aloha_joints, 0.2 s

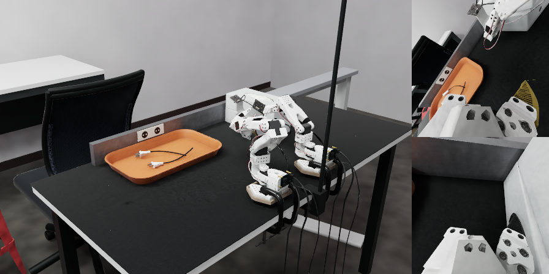R joints 7 56 -34 19 -80, 379 -162 27, 75 -7 -66, -2 -100 9, 60. L joints 24 -48 67 11 -128, 198 14 108, 78 -36 -51, -62 -55 -56, 67. Camera -653 949 636, 67 -62 -40, -68 -73 0
[0.416, -0.840, 1.173, 0.199, -2.234, 0.61, 0.115, 0.982, -0.590, 0.332, -1.397, 0.54]

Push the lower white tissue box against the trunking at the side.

[0.416, -0.840, 1.173, 0.199, -2.234, 0.60, 0.126, 0.987, -0.603, 0.348, -1.409, 0.55]
